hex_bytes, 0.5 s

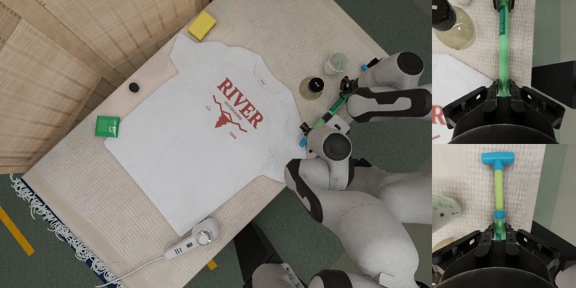R 505 1010 241, -2 100 -3, 73 -1 -68, 23. L 364 1002 91, 15 97 18, 73 1 -68, 23. Camera 1037, 1 100 6, 100 -1 0

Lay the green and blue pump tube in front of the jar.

7F98027F97FC7F8807F3F81A7D280881E815804F28
